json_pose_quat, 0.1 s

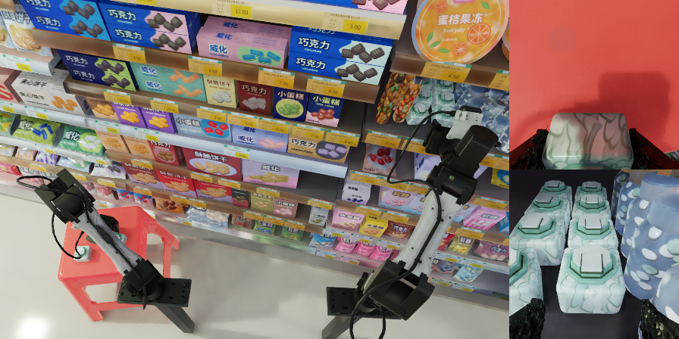R 355 -462 595, 94 -20 -28, -20 -98 1, 63. L 217 549 49, -2 -19 -98, 97 -25 3, 52. Camera -262 -10 1315, 54 3 -84, 6 -100 0
{"right": {"position": [0.355, -0.462, 0.595], "rotation": [0.065, 0.796, -0.078, 0.597], "gripper": 0.063}, "left": {"position": [0.217, 0.549, 0.049], "rotation": [0.068, 0.788, 0.609, -0.064], "gripper": 0.052}}

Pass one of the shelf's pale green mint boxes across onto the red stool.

{"right": {"position": [0.365, -0.464, 0.587], "rotation": [0.059, 0.804, -0.078, 0.587]}, "left": {"gripper": 0.072}}
